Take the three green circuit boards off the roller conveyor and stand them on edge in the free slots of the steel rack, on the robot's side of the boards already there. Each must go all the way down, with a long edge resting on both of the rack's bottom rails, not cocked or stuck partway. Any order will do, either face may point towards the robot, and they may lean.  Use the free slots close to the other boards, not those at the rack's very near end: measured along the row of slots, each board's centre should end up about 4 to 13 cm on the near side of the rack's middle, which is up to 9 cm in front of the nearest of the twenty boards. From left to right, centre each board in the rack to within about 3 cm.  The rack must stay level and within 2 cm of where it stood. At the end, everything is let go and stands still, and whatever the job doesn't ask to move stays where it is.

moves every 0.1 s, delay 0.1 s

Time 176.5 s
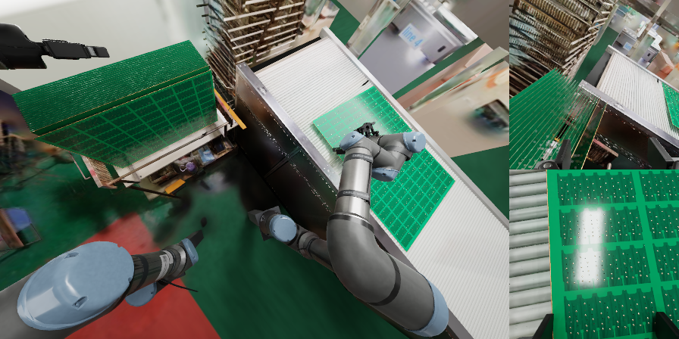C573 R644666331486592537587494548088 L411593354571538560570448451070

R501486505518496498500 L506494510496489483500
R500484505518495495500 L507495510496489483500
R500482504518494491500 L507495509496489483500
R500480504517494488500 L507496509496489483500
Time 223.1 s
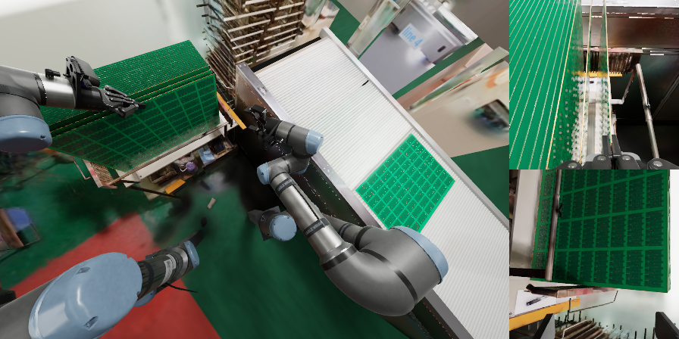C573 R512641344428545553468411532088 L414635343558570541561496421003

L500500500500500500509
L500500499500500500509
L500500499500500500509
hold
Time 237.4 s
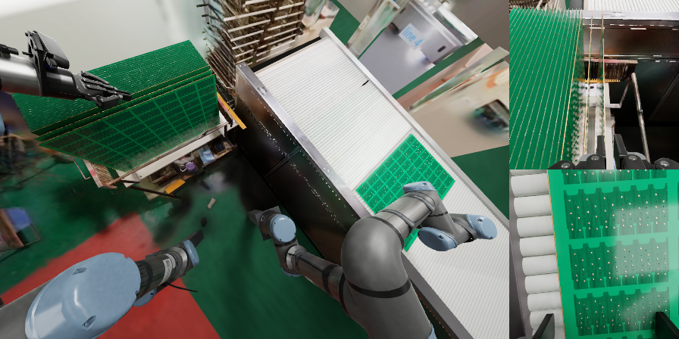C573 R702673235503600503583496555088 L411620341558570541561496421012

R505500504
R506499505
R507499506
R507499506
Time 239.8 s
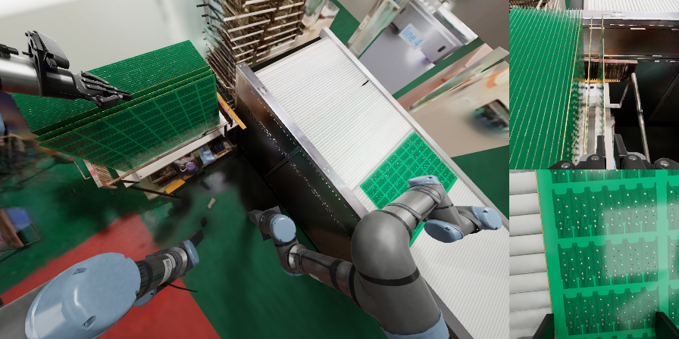C573 R711673242503600503583496555088 L411620341558570541561496421012

R503500503
R503500503
R503500503
R503500503
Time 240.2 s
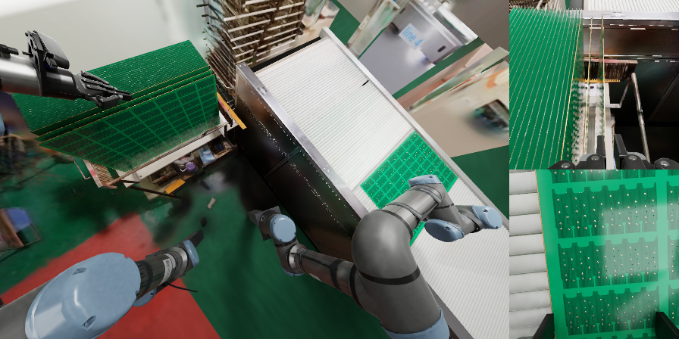C573 R712673243503600503583496555088 L411620341558570541561496421012

R503500503
R503500503
R503500503
R502500503
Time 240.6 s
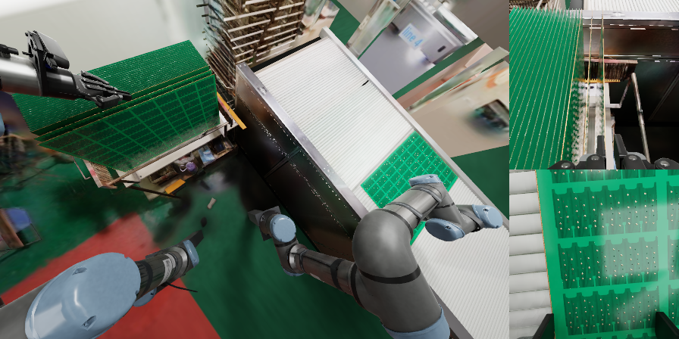C573 R713673243503600503583496555088 L411620341558570541561496421012

R502500503
R503500503
R502500503
R502500503
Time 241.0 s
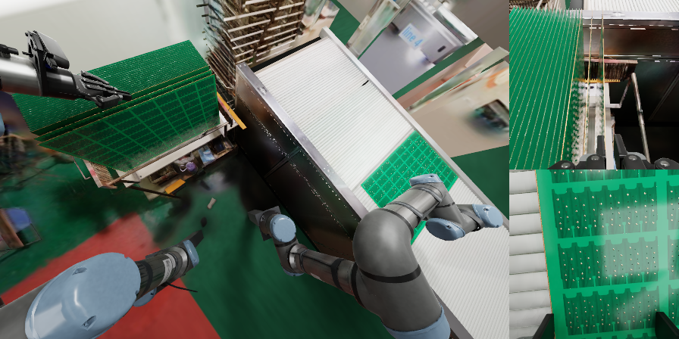C573 R713673243503600502583496555088 L411620341558570541561496421012

R502500503
R501500503
R501500503
R501500503
R501500503
R501499503
R501500503
R501500503
R501500503
R501500503
R501500503
R501499503
R502499502 L501494501499498498540
R502499502 L501488503499497495540
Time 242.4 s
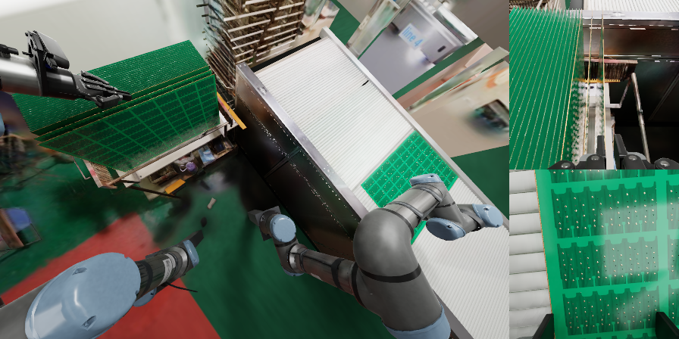C573 R713673243503600502583496555088 L411620341558570541561496421012

R503498502 L501482504498495493540
R503498502 L501483505499495493540
R503496502500501500500 L500482505498495492540
R503494501 L500481506498494491531
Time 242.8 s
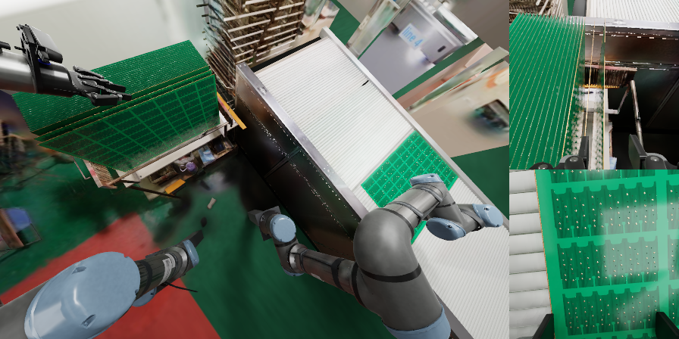C573 R713673243502600502583497555088 L412617341561567542563492423052

R503492501500502499500 L500479506498494491518
R503492502 L499482505498495492519
R502492502502502500500 L499481506498494492511
R502492503504501501500 L500481506498494492500
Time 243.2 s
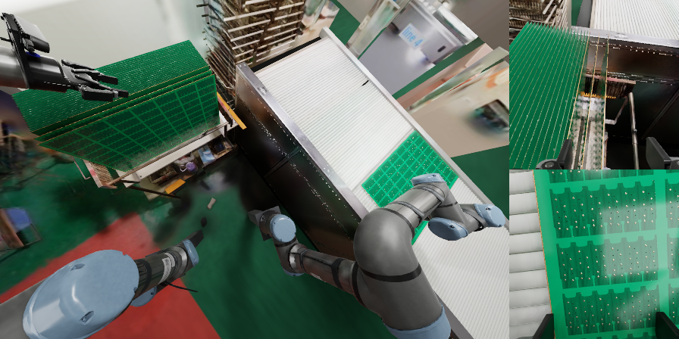C573 R714672243502600502584497554088 L412612342563564544566486426071

R502491503506501502500 L500479506498494491500
R502493503505500502500 L500482505498495492500
R502493503506500502500 L500481505498494492500
R502493503506500503500 L500481506498494491500
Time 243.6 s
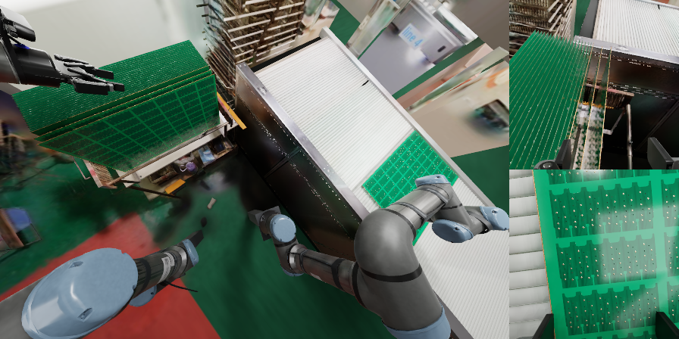C573 R714671243500600505585497553088 L412607344565560546568480429070

R502493503507500503500 L500479506498493490500
R502494503506500502500 L499483506498495492500
R502494503506499502500 L499482506498494492500
R502494504506499502500 L499481506498494491500
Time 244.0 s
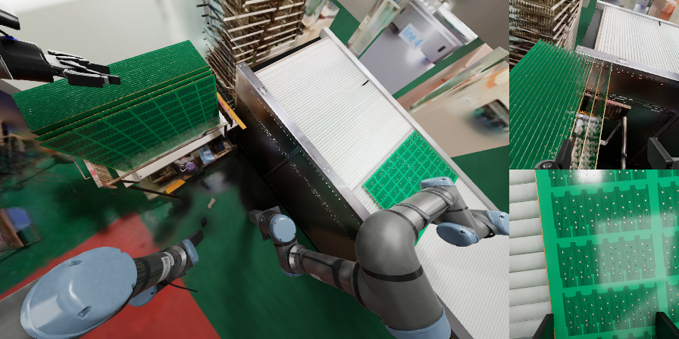C573 R714670243497599510585497553088 L412603345567556548570474433070

R502493504506499503500 L500479507498493490500
R502493504507499504500 L500477507498493489500
R502493504508500504500 L500476508497492489500
R502493504508500504500 L500478508497493489500
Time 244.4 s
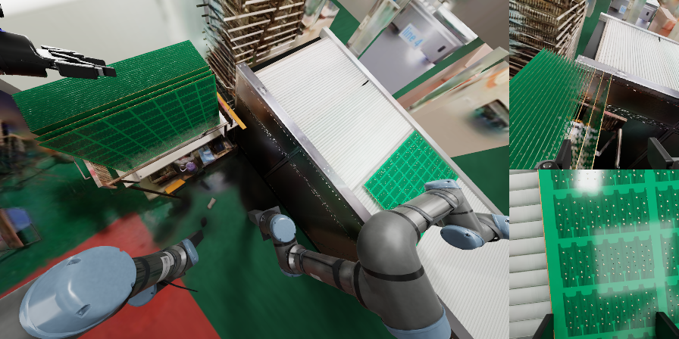C573 R713669244494599515584497553088 L413597346569551551571467438070

R502493504509500504500 L500478509497492488500
R502492504510500504500 L501478509497491487500
R502493504508500503500 L500483508498493489500
R502493504509499503500 L501485508497492488500
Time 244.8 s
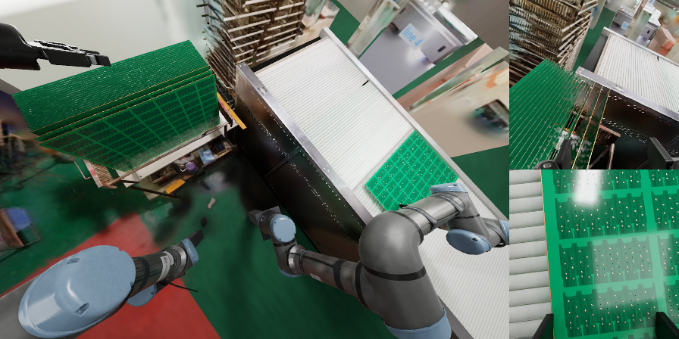C573 R713667244490597522585497553088 L413592348570546555571458444070

R502493504509499503500 L502485509497491487500
R501492504511499502500 L502487510497490486500
R501491505512498502500 L503488511497490485500
R501490505514498502500 L503490511497489484500
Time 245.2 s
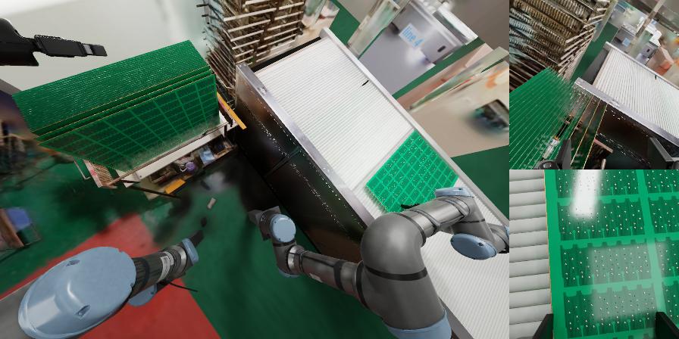C573 R713666244487595529584496553088 L413589351570540559570449450070

R501489505514497501500 L504492512496489484500
R501487505516496498500 L504494512496489483500
R501485505517495494500 L505495512496489483500
R500483505517494491500 L505496512496489483500
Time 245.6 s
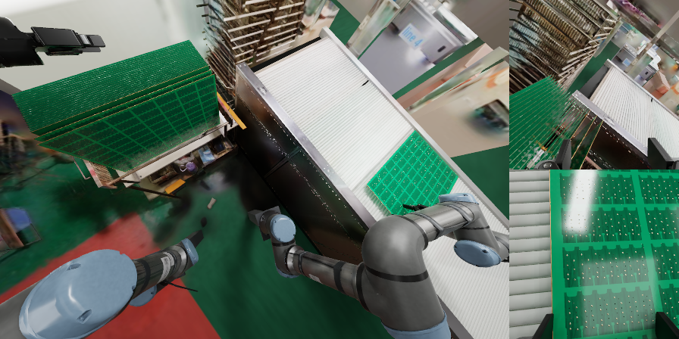C573 R713664245485591540583490555088 L414587354569532564567439458070

R500482505516494488500 L505496512496489483500
R500479504515494485500 L505497512496489483500
R500479504513494484500 L505498512496489483500
R500479503510496481500 L505499512496489483500
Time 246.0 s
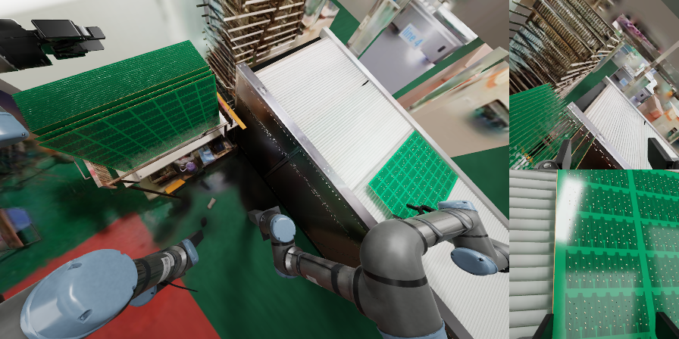C573 R713660246491586550579475556088 L415586357567525570561429467070

R500479502508498480500 L505499512497489483500
R501478502505500478500 L505499512497489483500
R501477501504502476500 L504499513497489483500
R501476501503504476500 L504499513496489483500
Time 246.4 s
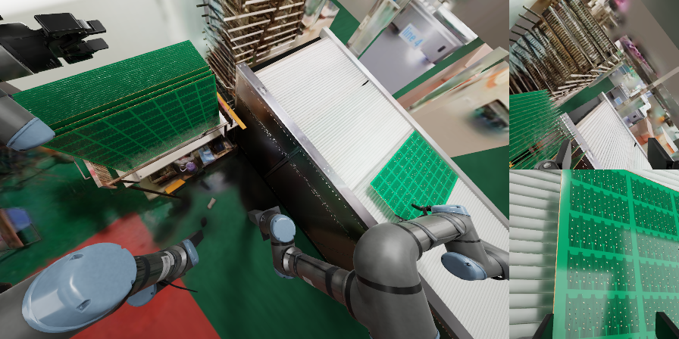C573 R713656246504583555572459556088 L416585360563518575554420474070

R502475501503505476500 L504499513496489483500
R502474501503506476500 L504499513496489483500
R502474501503507477500 L504499513496489483500
R502479501503506482500 L503500510497492487500
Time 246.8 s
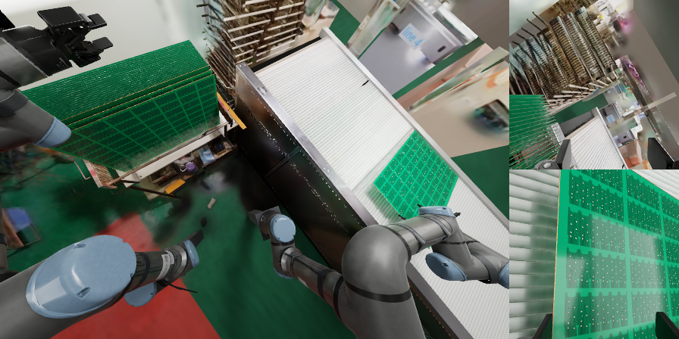C573 R714650246523579556565444551088 L417584363558512581544412481070

R502478501503506483500 L503500510497492488500
R502478501503506483500 L503500510497492488500
R501480501503505485500 L502501509498493490500
R502478501503506486500 L502500509498493489500
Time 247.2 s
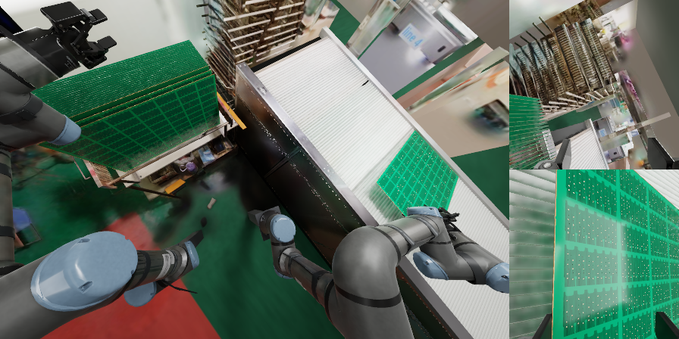C573 R714645246537574557559434547088 L418584365553508584536408486070

R502477501503506486500 L502500508498493490500
R502476501503507486500 L502500508498493489500
R503474501504507487500 L502500509497493489500
R503474502504507487500 L502501509497493489500
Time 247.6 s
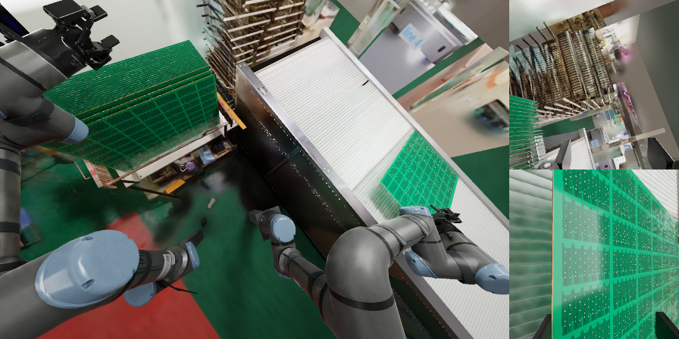C573 R715640246548567556554427542088 L418584367549505587529405490070

R503473502505507487500 L502501509497493489500
R502478502504505490500 L502501507498494491500
R502478502504504491500 L502501507498495492500
R501478502505502492500 L502501506498495492500
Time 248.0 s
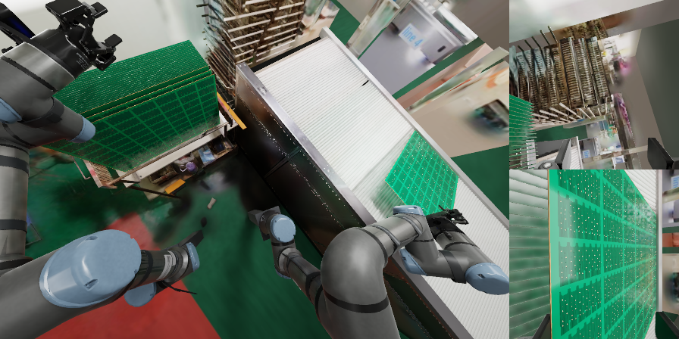C573 R716634246557560556548421537088 L419583369545503589521402493070

R501476502505501492500 L501501507498495492500
R501475503506500492500 L501501507498495492500
R502476502506500492500 L501501507498495492500
R502477502505500493500 L501501506498495493500
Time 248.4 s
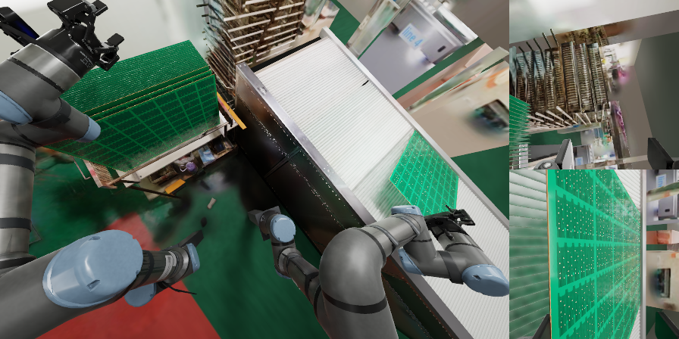C573 R717629247561554558543416533088 L419583370541502591515401495070

R502478502505500493500 L501501506498495493500
R502481502504500494500 L501501505498496494500
R502482502504500495500 L501501505499496494500
R502484502504500495500 L501501504499497495500
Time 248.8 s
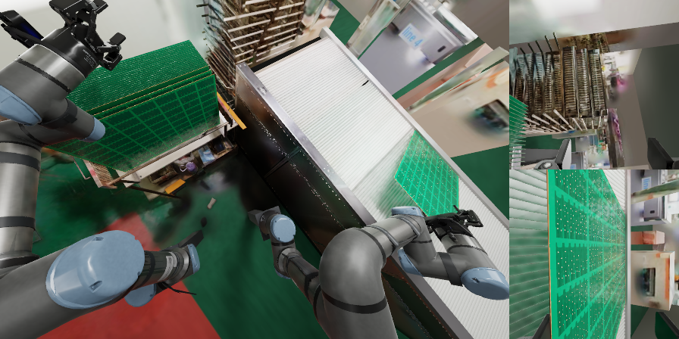C573 R717624247564549560539413530088 L419583371538501593510400497070

R502487502503500496500 L501501504499497496500
R501488502503500496500 L501501503499498497500
R501489501503500497500 L501501503499498497500
R501489501502500497500 L501501503499498497500
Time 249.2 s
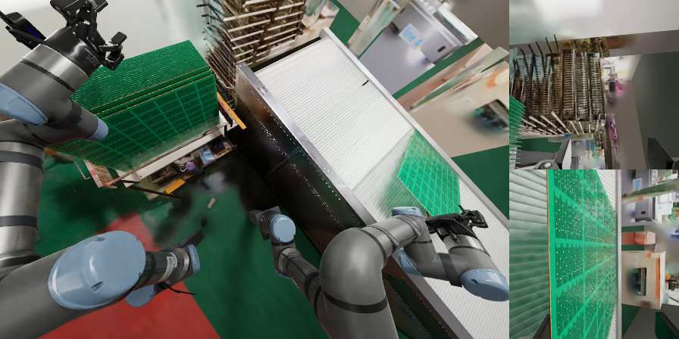C573 R718621248565545561536411528088 L420583372535500593506400498070

R501490501502500497500 L501501503499498497500
R501490501502500497500 L501501503499498497500
R501491501502500498500 L500501503499498497500
R501492501502500498500 L500501502
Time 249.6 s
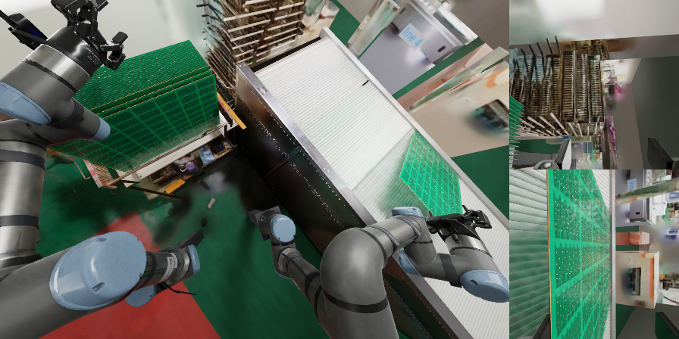C573 R718619248566543562534410526088 L420583373534500594504400499070

R501493501 L500501502
R501493501502500498500 L500501502
R501494501 L501501502500499498500
R501494501 L501501502
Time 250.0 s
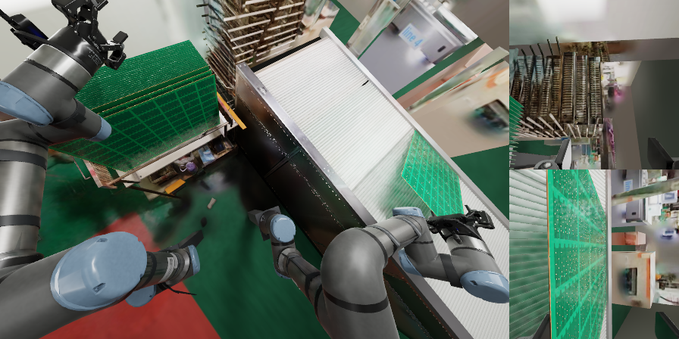C573 R718618248567541562533409525088 L420583373533500594503400499070

R501494501
R501494500501501498500
R501494500 L500501501500499499500
R500495500
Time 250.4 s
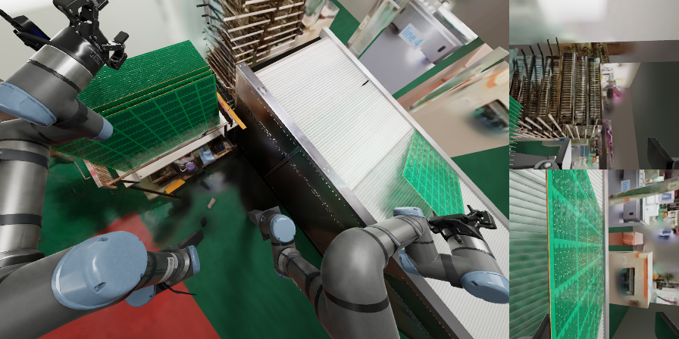C573 R719616248567540563532408524088 L420583373532500595501400499070

R500495501 L500500501499499499500
R500495501501500499500
R500495501 L500501501499499498500
R500494501501500498500
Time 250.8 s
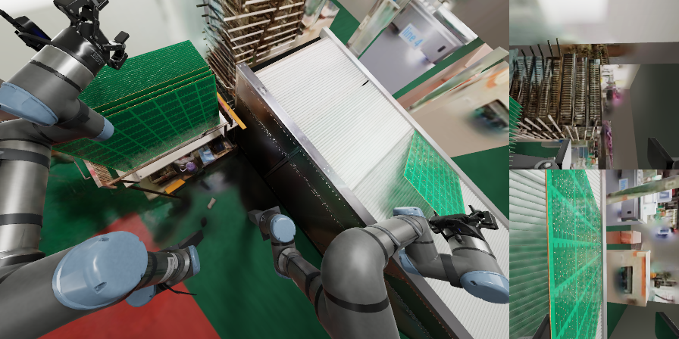C573 R719616248568539562531408524088 L420583374532500595500400500070

R500495501
R500496501501500499460
R500498501501500499460
R500499501501500499460
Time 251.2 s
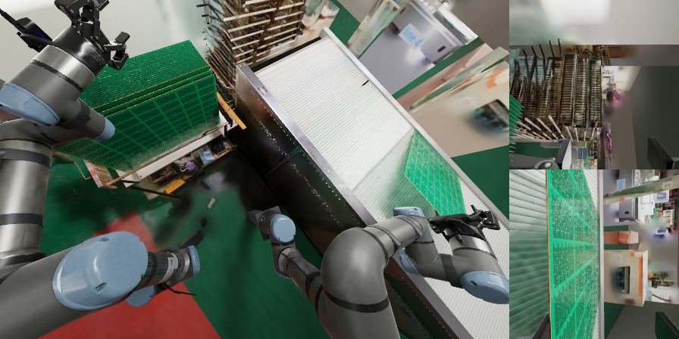C573 R719615248568538563530407523088 L420583374531500595499400500070

hold
R500500500500500500460
R499501500500500500460
R499501500500500501460
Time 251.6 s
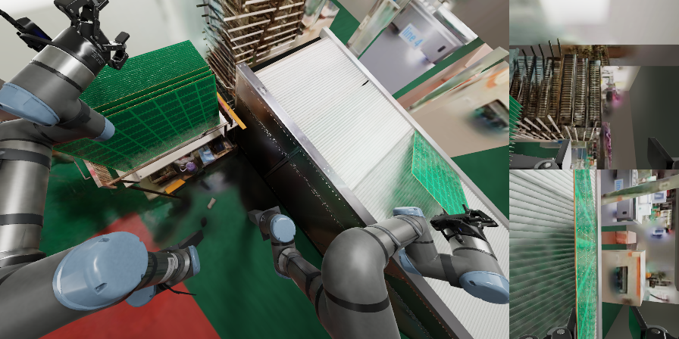C573 R719614248569537563529407522048 L420583374531500595499400500070

R499501500500500501460
R500501500500500500463
R500500500500500500477
R500499500500500500490
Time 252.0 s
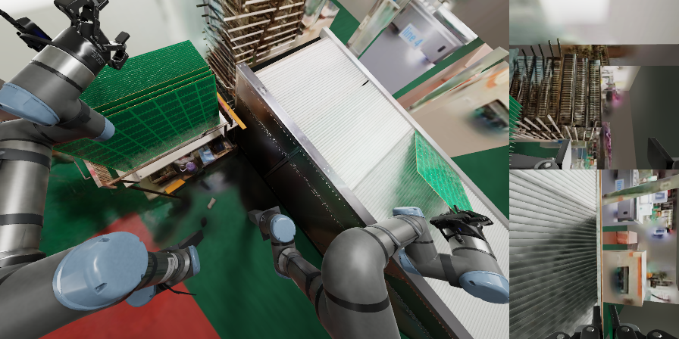C573 R719615248568537563530407522008 L420583374531500595499400500070

R500499500500500500492
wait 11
R496498497501500498497
R493497494502500497497
R489495492506500492497
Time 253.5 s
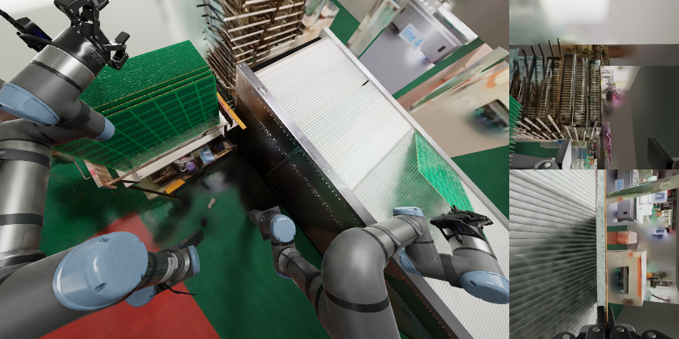C573 R719614248569536563529407522003 L420583374531500595499400500070

R487495490509500488497
R490496492508500489497
R490494492510500487497
R490494491511500486497
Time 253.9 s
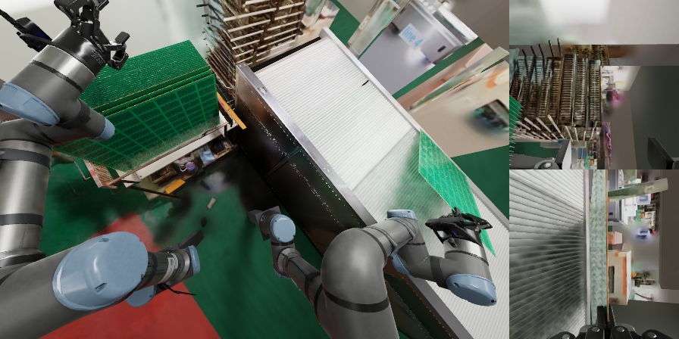C573 R716612246571526565521403516004 L420583374531500595499400500070

R490489492512500485497
R490485492512500485497
R492487494510500488497
R495485495508500490497
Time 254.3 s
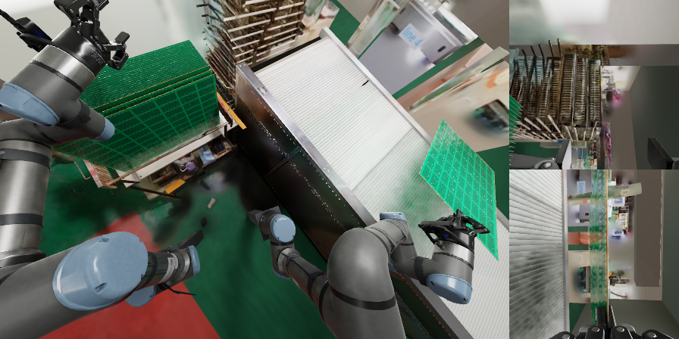C573 R714609245574510567508401506004 L420583374531500595499400500070

R497484497506500492497
R498481497505500493497
R499485498504500495497
R500489499503500497497
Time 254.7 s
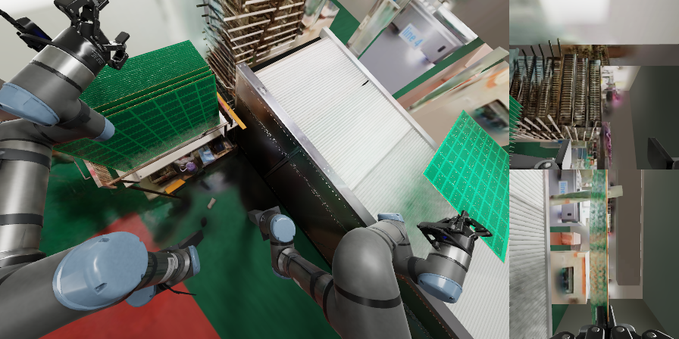C573 R713604244574502567502400501004 L420583374531500595499400500070

R500494499
R501498499
hold
hold
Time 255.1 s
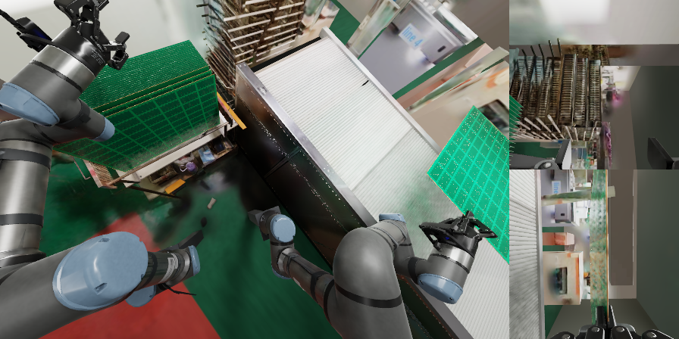C573 R712603244574500567500400500004 L420583374531500595499400500070

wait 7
R499500503
R498499509500499500497
R497498520499498499497
R494496534499496499497
R491494548499494499497
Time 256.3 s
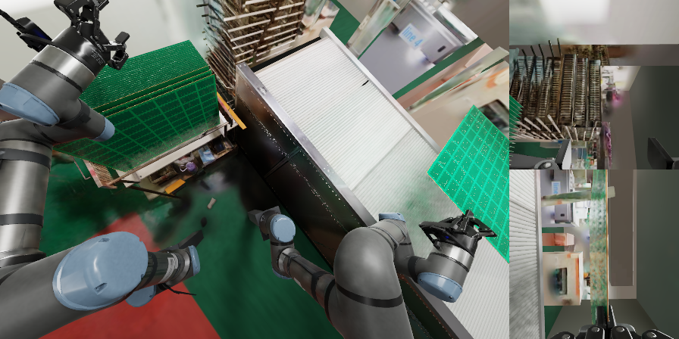C573 R713603246573500568500400500004 L420583374531500595499400500070

R487493563500492499497
R482491577500491499497
R475490589500489499497
R467489600500488499497
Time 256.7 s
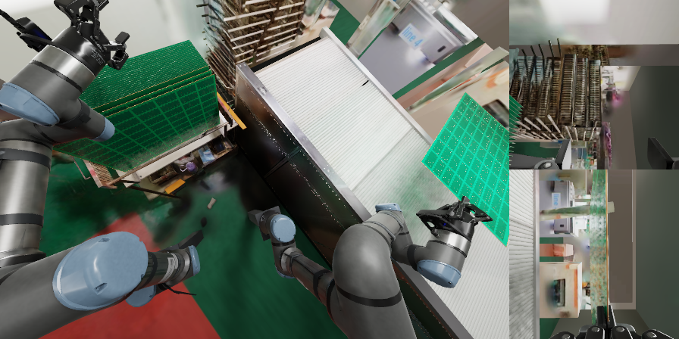C573 R710601262569499573499400500004 L420583374531500595499400500070

R458488609500487499497
R448487617500485499497
R457490591500488500497
R448489594500487500497
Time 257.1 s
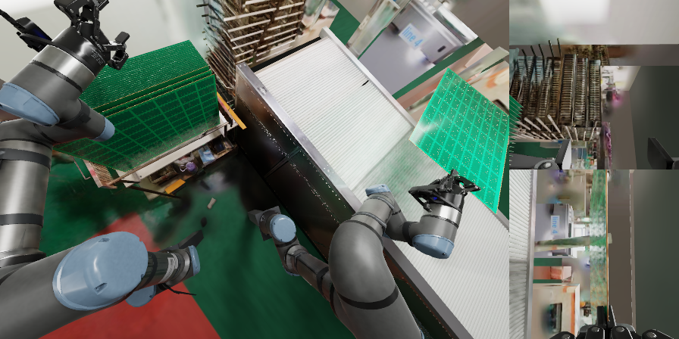C573 R700598288560499580498400500004 L420583374531500595499400500070

R437488598500486499497
R422487608500484499497
R434490587500487499497
R422489589500486499497
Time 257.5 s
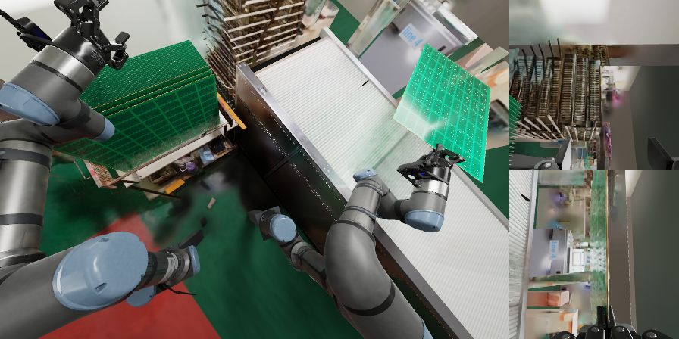C573 R686595312550499586498400500004 L420583374531500595499400500070

R410488590501485499497
R425491571501488499497
R410489575501486499497
R396489575501484499497
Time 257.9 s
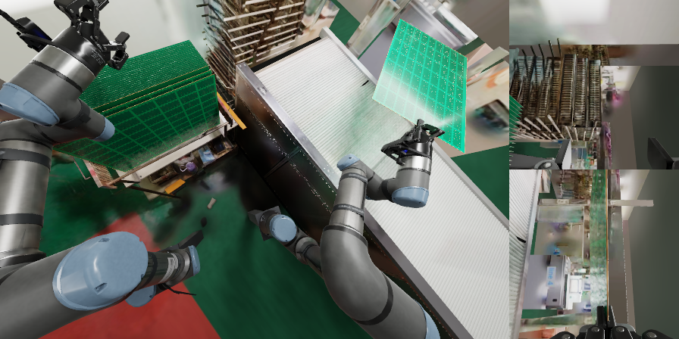C573 R667593331541498591497400499004 L420583374531500595499400500070

R414491559500487500497
R398490561500485500497
R385490558500484500497
R406492545500487500497
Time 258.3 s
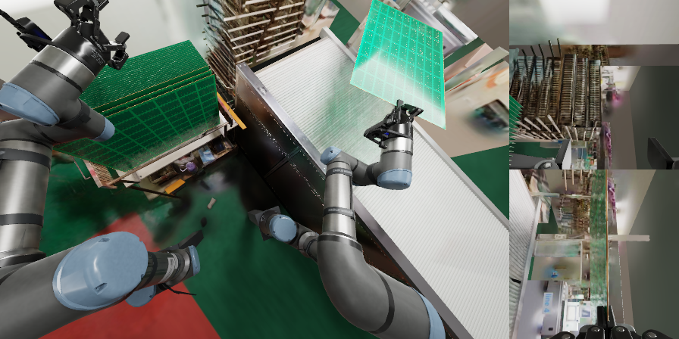C573 R644590347529497596497400498004 L420583374531500595499400500070

R390491544501485500497
R379491539501483500497
R401492529501486500497
R388492525501484500497
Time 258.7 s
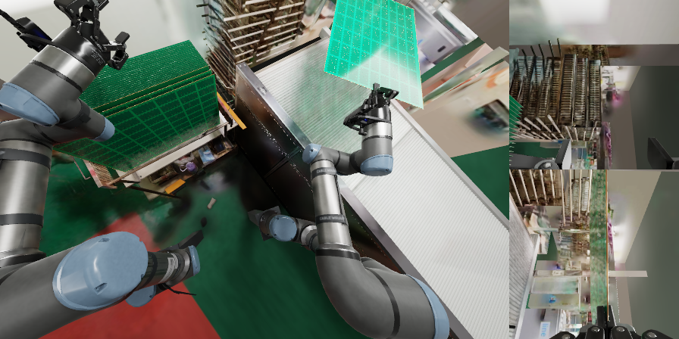C573 R617588358516497599497400497004 L420583374531500595499400500070

R378492518501483500497
R364491512501481500497
R390493507501485500497
R386493500501484500497
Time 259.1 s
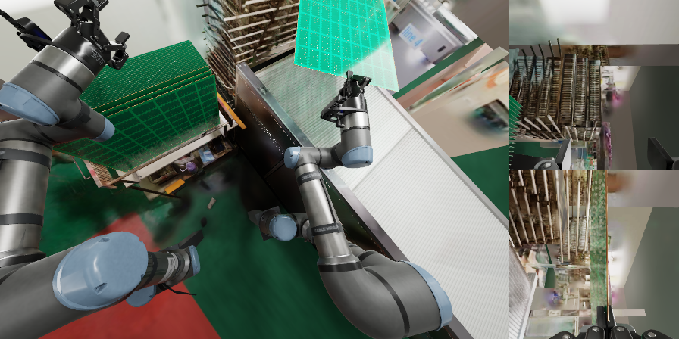C573 R588586363502496600498400496004 L420583374531500595499400500070

R385494492500484500497
R376494484500482500497
R372494476500481500497
R373495468500480500497
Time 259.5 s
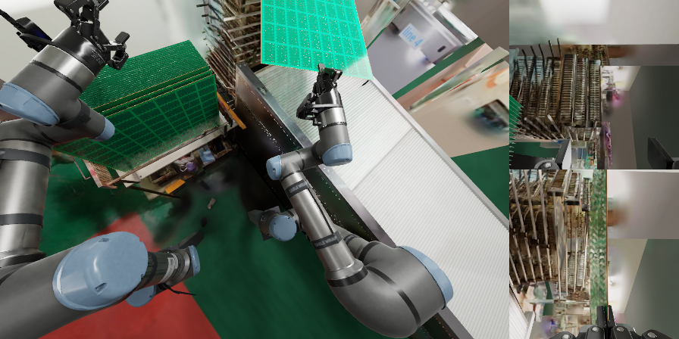C573 R560584362489495599499400495004 L420583374531500595499400500070

R379496462500481501497
R388496457500481501497
R397497454500482501497
R407498453500483501497
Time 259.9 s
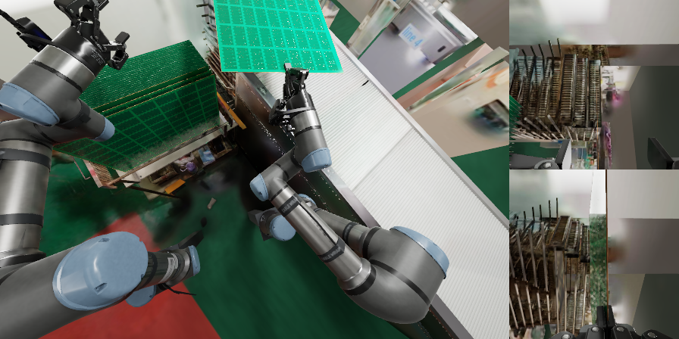C573 R532583353473495596500400495004 L420583374531500595499400500070

R417499452500484500497
R427499454500486500497
R436500456500487500497
R445500459500489500497
